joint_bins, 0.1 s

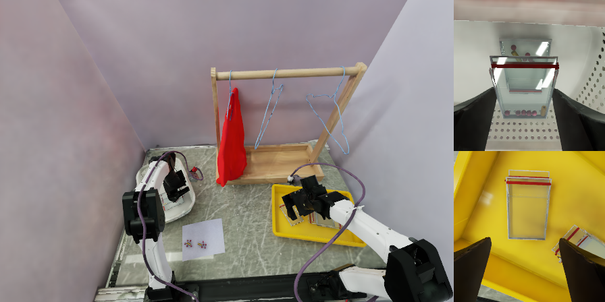R joints 14 79 48 -32 -3 -6, 279 -227 88, 43 16 -89, 35 -94 0, 85. L joints 2 121 98 -65 5 68, 401 342 71, 4 -9 -100, -91 -41 0, 66. Camera -53 73 893, 66 -1 -75, -5 -100 -3

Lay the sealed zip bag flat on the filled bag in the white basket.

128 128 128 128 128 128 253 128 128 128 128 128 128 159
